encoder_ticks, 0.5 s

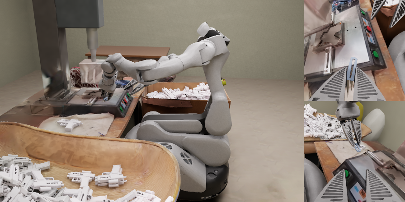R joints -105 -59 20 -135 26 -22 28, 486 -159 151, 66 59 -47, 75 -55 36, 52. L joints -3 47 78 -102 -22 30 -48, 600 -17 147, 26 -55 -79, -92 10 -37, 21. Camera 68 1716 777, 13 -93 -34, -99 -14 0
852,1380,2271,517,2343,1797,2362,52,2009,2581,2940,891,1802,2394,1500,21

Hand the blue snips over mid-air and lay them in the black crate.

1313,1310,1895,663,2261,1862,2474,51,2024,2580,2920,854,1824,2415,1509,5
